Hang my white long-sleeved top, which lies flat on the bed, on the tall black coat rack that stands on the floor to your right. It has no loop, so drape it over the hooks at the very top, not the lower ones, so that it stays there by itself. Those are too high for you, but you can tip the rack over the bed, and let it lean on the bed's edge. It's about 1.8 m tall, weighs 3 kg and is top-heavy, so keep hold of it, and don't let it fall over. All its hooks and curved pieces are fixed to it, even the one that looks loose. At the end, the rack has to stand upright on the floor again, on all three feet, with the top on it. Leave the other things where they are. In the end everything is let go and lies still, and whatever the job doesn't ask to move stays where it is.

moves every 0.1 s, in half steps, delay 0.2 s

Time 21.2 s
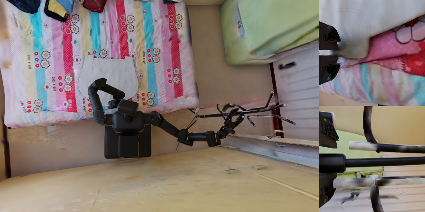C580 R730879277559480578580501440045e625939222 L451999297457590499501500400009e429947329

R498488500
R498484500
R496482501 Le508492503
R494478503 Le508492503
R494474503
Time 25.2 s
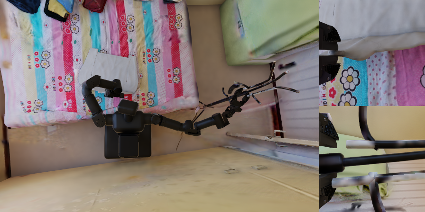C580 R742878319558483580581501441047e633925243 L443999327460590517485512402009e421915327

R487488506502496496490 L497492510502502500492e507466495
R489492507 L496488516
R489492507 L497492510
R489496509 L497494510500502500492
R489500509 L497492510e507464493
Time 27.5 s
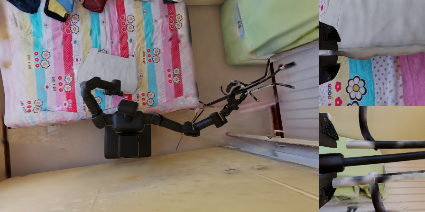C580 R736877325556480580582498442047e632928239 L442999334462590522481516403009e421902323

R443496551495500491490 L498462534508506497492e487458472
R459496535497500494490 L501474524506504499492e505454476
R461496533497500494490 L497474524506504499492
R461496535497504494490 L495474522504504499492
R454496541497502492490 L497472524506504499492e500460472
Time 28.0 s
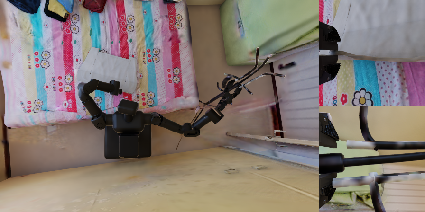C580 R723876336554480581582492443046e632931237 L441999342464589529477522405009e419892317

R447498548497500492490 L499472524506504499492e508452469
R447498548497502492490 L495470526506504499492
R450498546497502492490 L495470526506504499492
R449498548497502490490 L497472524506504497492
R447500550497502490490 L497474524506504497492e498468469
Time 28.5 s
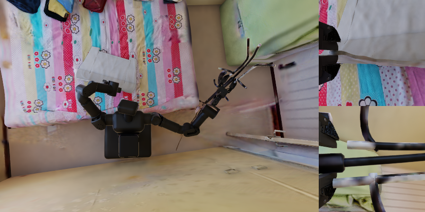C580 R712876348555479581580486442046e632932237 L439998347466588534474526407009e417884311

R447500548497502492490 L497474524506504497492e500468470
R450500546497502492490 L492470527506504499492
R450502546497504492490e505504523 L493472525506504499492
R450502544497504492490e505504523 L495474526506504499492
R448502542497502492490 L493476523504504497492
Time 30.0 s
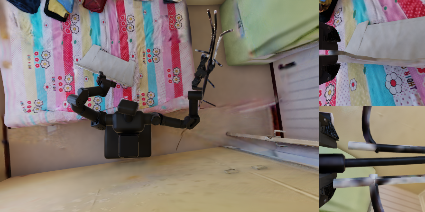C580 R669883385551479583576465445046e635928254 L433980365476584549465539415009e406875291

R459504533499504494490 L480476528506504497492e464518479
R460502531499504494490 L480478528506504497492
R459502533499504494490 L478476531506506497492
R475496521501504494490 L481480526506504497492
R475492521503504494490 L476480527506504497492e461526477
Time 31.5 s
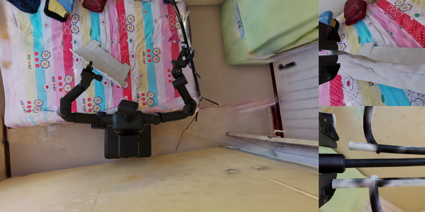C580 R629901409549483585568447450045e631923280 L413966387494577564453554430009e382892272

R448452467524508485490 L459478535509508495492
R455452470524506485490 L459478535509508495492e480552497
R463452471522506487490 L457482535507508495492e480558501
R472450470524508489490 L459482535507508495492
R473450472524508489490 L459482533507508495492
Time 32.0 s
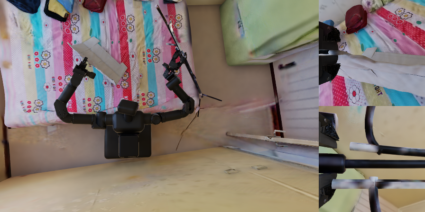C580 R616905404550473583561443445045e630924283 L403962395503574568450559437009e376905270

R473452474522506489490 L457482533506508497492e496522514
R473454474522506489490 L457482533506508497492e498522518
R475452473524508489490 L457484533507506495492
R477454473524508489490 L457484533507508495492
R477454473523508491490 L464484530506508497492
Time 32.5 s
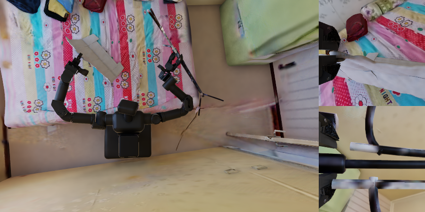C580 R608908401551466579555442440045e629925288 L394958403511570571448564444009e375910274

R475456473523508491490 L464486526504506497492
R475458475521508491490 L473490521502504496492
R477458473521508491490 L475490519502502498492
R484456468525510493490 L486492514502504498492
R490460466525510493490 L489492511e502504512
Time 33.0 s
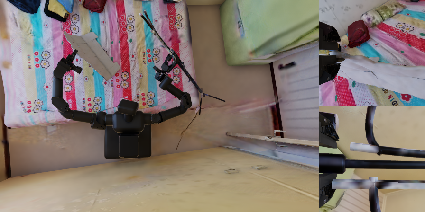C580 R601911399550459576548441435045e626932293 L385956409517567573447568450009e377907280

R490466466523510495490 L493496505e499508504
R488464468523510493490e474560515 L498496504
R488464466523510493490
R490464466523510495490
R488464466523510495490 L502496500
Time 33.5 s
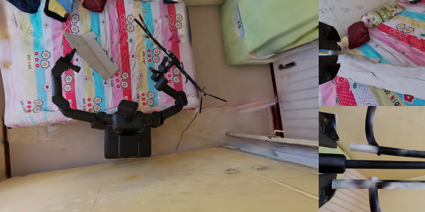C580 R594914396551450570541442429045e619951299 L383955411518566573446569451009e378907283

R488466466523508495490 L502496500
R488466466523508493490
R486468466523510493490
R486472466521510493490
R488476468521508495490
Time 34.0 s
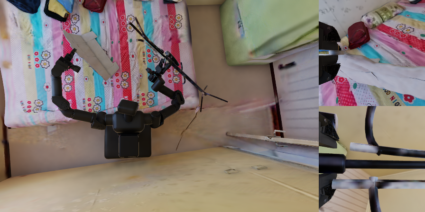C580 R589917394551443565535445424045e615960300 L383955411518566573446569451009e378907283

R488476468521508493490
R488478470521510493490
R486480470521510493490e475530503
R486482468521508493490
R486484470519508494490
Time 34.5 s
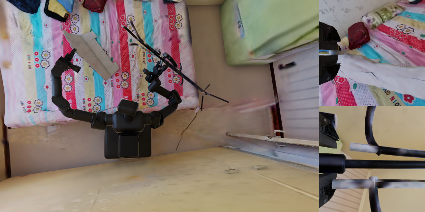C580 R583921390550435557528449418045e608968301 L383955411519566573446569451009e378907283

R484484470519508494490
R482486465521508493490
R480488465521508491490
R472498464522508489490
R467506461524510489490e463540491
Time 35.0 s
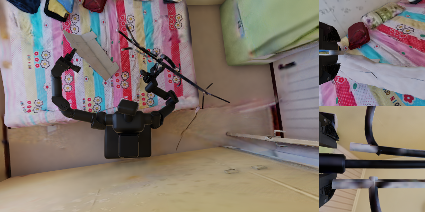C580 R577925387548429552523452415045e603975300 L384955411519566573446569451009e378907283

R461514461524508489490e457544486
R458520462520506488490
R473508472515504492490
R479500473515504492490
R482494469517504492490e476524485
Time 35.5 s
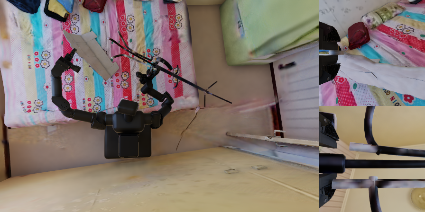C580 R567934382543421544515459410045e595984297 L384955411519566573446569451009e378907283

R478498469517504492490e474526483
R491490479513504496490
R496484481512504498490
R495482477515502496490
R491484477515502496490e480520483
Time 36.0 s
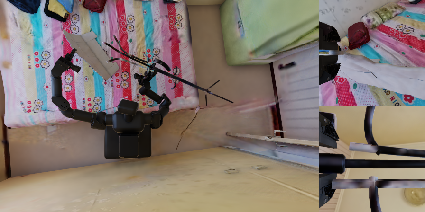C580 R562940379539418541512461409045e590989293 L384955411519566573446569451009e378907283

R491484479513502496490e475524479
R496484481512502498490
R500480482512502498490
R497478479512504498490
R495478477513502496490e476518483
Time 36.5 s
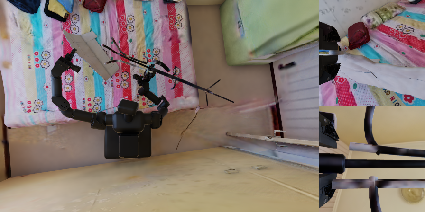C580 R560942378537416540512462408045e586993290 L384955411519566573446569451009e378907283

R495478479513502496490e475520479
R502480482512502500490
R504476486510502499490
R502472486512502498490
R502472484512502498490
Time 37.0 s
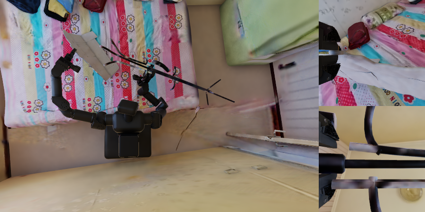C580 R558944377536416539511462408045e583995287 L384955411519566573446569451009e378907283

R502470484512502498490
R502468484512502500490
R500474486510502499490
R500474488510502499490
R500474488510502499490
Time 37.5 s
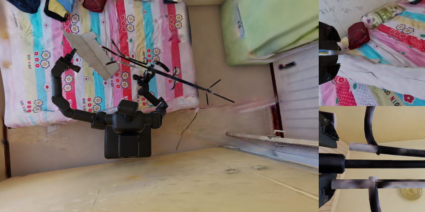C580 R559944377536415538511463408045e583995287 L384955411519566573446569451009e378907283

R500476488508502499490
R500476488508500497490
R500476488508500497490
R498478488508500499490
R498478488508500499490
R499482490508500499490
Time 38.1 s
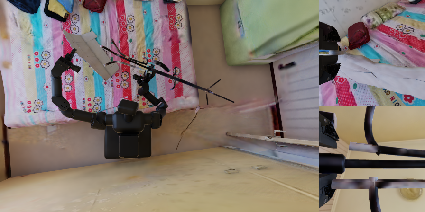C580 R559943376536415537510464407045e583995287 L384955411519566573446569451009e378907283

R499482492508500499490
R499482492506500499490
R499484494
R499484494
R499484492506500499490
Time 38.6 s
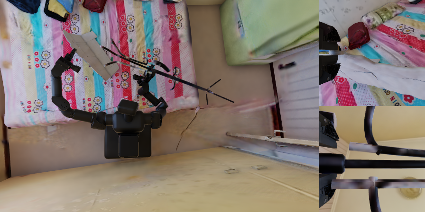C580 R559942376537414537510464407045e583995287 L384955411519566573446569451009e378907282

R499484492506500499490
R497486492506500499490 L497486496504502497492
R495488491506500499490 L493474489507502493492
R493492489506500497490 L486452480510504487492
R489496491506500497490e480512485 L483436474512506485492
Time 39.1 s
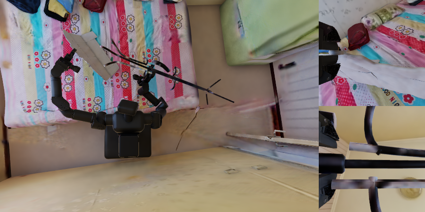C580 R559942376537414537510465407045e582996287 L383953410520565574447570453009e378908282

R489498491506500497490e476514481 L479426473514506484492
R493504491 L481428473512506483492
R497504494 L481428473512506483492
R495502493502500496490 L481428471514504484492e493514489
R493502491 L481430471514504482492e495516493
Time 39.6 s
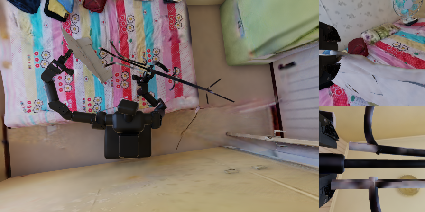C580 R557943375535413535510466406045e579998284 L380939403532554578454581462009e376910277

R491504491e491506489 L483428472514506482492
R491504491504500497490e487508488 L483430472512506483492
R493504493 L485432472510506485492
R493504493502500496490 L487434472510506485492
R493504491 L491432475512506485492
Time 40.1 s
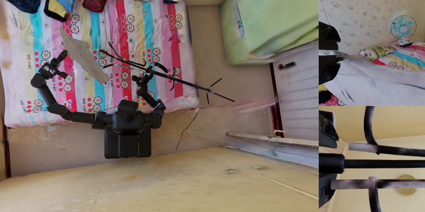C580 R555946374534413535510466406045e577999283 L375921395543540581465590474009e375911276

R491504491 L491432473510506485492
R491504491504500497490 L495432473510506485492
R491502493 L497432475510506487492
R493502493 L501432474510508487492e507510525
R493502493 L503430476510508487492e505510523
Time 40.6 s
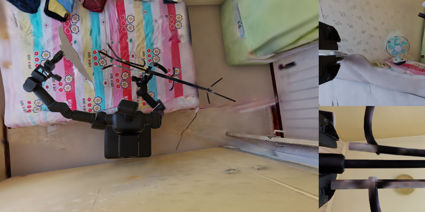C580 R554948373532412534509467406045e577999282 L373904388552527581476596483009e377910280

R493500493502500496490 L507428477510508485492
R493500493 L511428475510508487492
R493500493e493504491 L513428475508508487492
R495498493e493504493 L515426476507508489492
R497498496 L519422474507508489492
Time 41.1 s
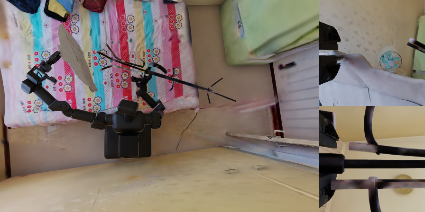C580 R552949372531412535509467406045e576999282 L374888381559516579486599490009e378911284

R499496496 L521424475507508489492
R499496496 L520424472507508491492
R499494494 L520426472507508491492
R499494494 L523424475507508491492
R499494494 L525426475507510491492
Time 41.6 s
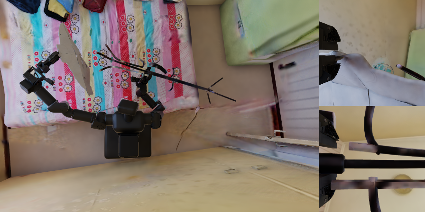C580 R552950372531411535509466406045e575999281 L378871375565507576494600495009e378907283

R501494496 L525426475507510491492e507488507
R501494496 L518444482505506493492
R501494496 L514450482505506495492
R498496498 L512456483503504494492
R498496498 L514456486505504495492
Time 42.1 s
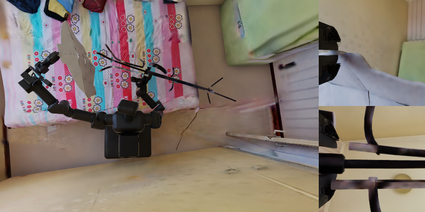C580 R552950372531411534509467406045e575999281 L383855370570500571501600499009e380904283

R498496498 L507474491
R498496498 L505478495502502496492
R498496498 L507478495
R498496498 L507478493502504496492
R498496498 L505482493
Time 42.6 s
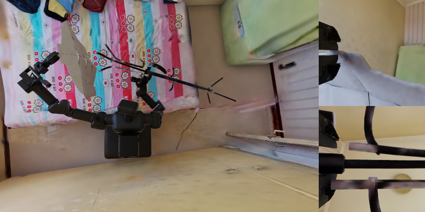C580 R552950372531411534509467406045e575999281 L385848367572497570504600501009e381901283

R498496498 L504486497
R498496498 L504486497
R498496498 L505484495502502498492
R498496498 L507484495
R498496498 L502488496
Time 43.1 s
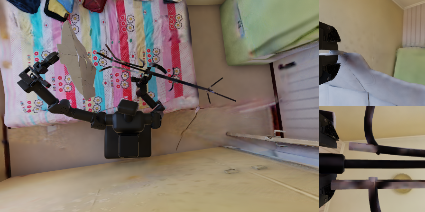C580 R552950372531411534509467406045e575999281 L386845366573496568505600501009e382900284

R498496498 L502492498
R498496498 L502494500
R498496498 L500494500
R498496498 L500496500
R498496498 Le496506498
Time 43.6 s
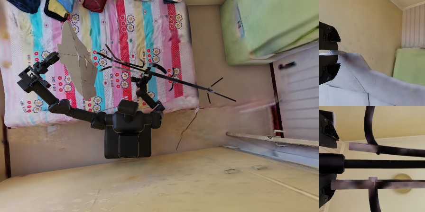C580 R552950372531411534509467406045e575999281 L386843365573495568505600501009e382899284

R498496498
R498496498
R498496498
R498496498
R498496498
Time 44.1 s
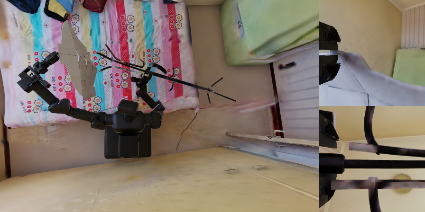C580 R552950372531411534509467406045e575999281 L387843365573495568506600502009e382899284

R498496498
R498496498
R498496498
R498496498
R498496498
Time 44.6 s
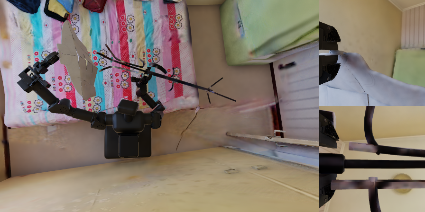C580 R552950372531411534509467406045e575999281 L387843365573495568506600502009e382899284

R498496498
R498496498
R498496498
R498496498
R498496498
R498496498
R498496498
R498496498
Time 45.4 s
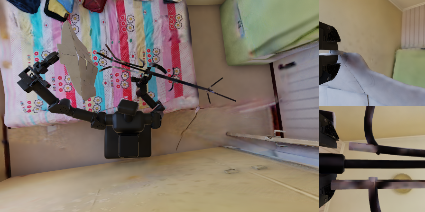C580 R552950372531411534509467406045e575999281 L387843365573495568506600502009e382899284

R498496498
R498496498
R498496498
R498496498
R498496498
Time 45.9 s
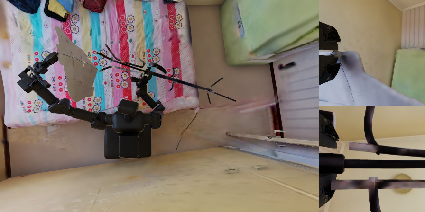C580 R552950372531411534509467406045e575999281 L386843365573495568506600502009e382899284

R498496498
R498496498
R498496498
R498496498
R498496498
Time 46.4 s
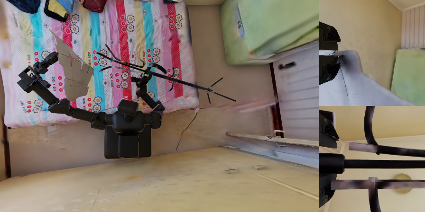C580 R552950372531411534509467406045e575999281 L386843365573495568506600502009e382899284

R498496498
R498496498
R498496498
R498496498
R498496498
R498496498
R498496498
R498496498 L495506495
R498496498 L489514491500498500492
R498496498 L482524486498494500492e477524463
R498496498 L476528481498492502492
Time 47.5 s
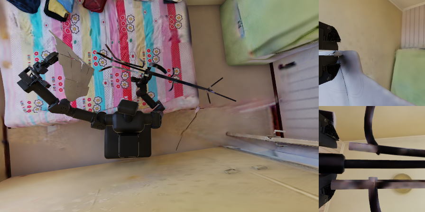C580 R552950372531411534509467406045e575999281 L386844365573495568506600502009e381900283

R498496498 L467536472499492504492
R498496498 L464542469499490504492
R498496498 L460548469498490504492
R498496498 L460548467498490504492
R498496498 L469536474499492504492
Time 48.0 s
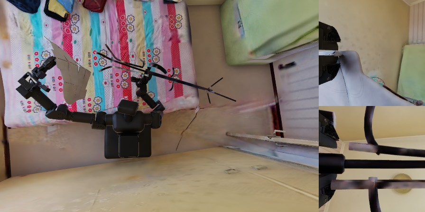C580 R552950372531411534509467406045e575999281 L378854360568498574503600500009e375908273

R498496498 L469536472499492504492
R498496498 L468544470497490506492
R498496498 L460546467498488504492
R498496498 L460544467499490504492
R498496498 L460546467499490504492
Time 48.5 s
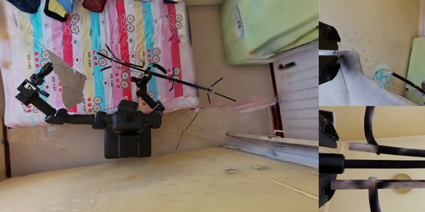C580 R552950372531411534509467406045e575999281 L369866353561504579499600496009e372918265

R498496498 L460548467499488506492
R498496498 L460546465499488506492
R498496498 L460546465499490504492
R498496498 L460546467498490504492
R498496498 L460548469497490506492
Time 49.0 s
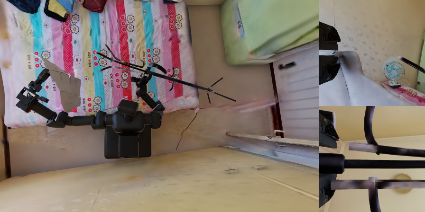C580 R552950372531411534509467406045e575999281 L358879345552508585495600494009e370928259

R498496498 L462546467499490506492e502520472
R498496498 L463542471499490504492e502518472
R498496498 L461548473498488504492
R498496498 L461552473497488506492
R498496498 L475534479498492504492
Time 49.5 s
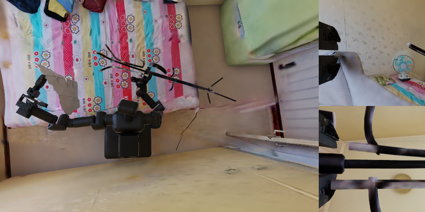C580 R552950372531411534509467406045e575999281 L349891337544512589491599491009e371935254

R498496498 L478530483498494502492
R498496498 L476536481498492504492
R498496498 L470550480497490506492
R498496498 L474550483497490506492e504508472
R498496498 L485552492495492507492e507510465
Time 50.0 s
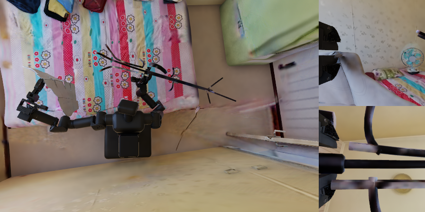C580 R552950372531411534509467406045e575999281 L341902332536516592488599487009e371939250

R498496498 L494562499491492509492
R498496498 L514552514491494509492
R498496498 L529538526493498507492
R498496498 L540530533491500507492
R498496498 L542528536491502507492
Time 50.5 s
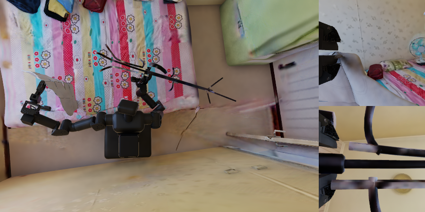C580 R552950372531411534509467406045e575999281 L340913332529521593483597483009e373944244

R498496498 L549526543491504507492
R498496498 L552522547491504505492
R498496498 L556518548493504505492
R498496498 L557516546493504507492e502498488
R498496498 L548514536495504505492e501494490
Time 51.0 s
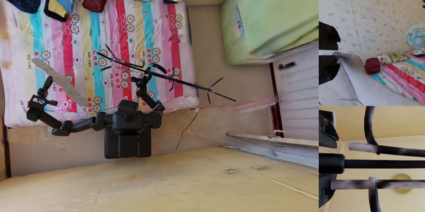C580 R552950372531411534509467406045e575999281 L352918343529529591478595477009e374948242

R498496498 L548514538493504505492
R498496498 L551516543493502505492
R498496498 L551514541493504507492
R498496498 L551516541495504505492
R498496498 L555516545495504505492
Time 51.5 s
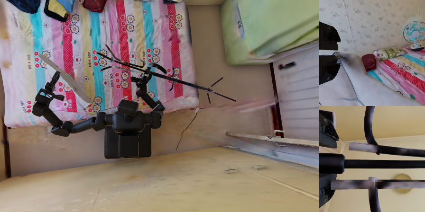C580 R552950372531411534509467406045e575999281 L365922354530535589472592473009e374947241

R498496498 L551518541493504505492
R498496498 L551516541493504507492
R498496498 L555520543493504507492
R498496498 L553518541495504505492
R498496498 L551520541495504505492e493476509
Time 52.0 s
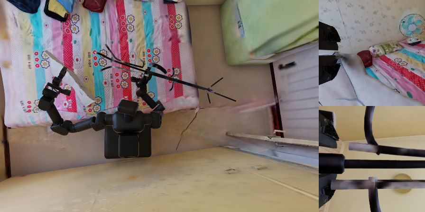C580 R552950372531411534509467406045e575999281 L376925363530540587468590469009e373945243

R498496498 L551524543493502507492e492472513
R498496498 L549524539493502507492
R498496498 L549522539493502507492
R498496498 L553526543493502507492
R498496498 L551524539495504505492
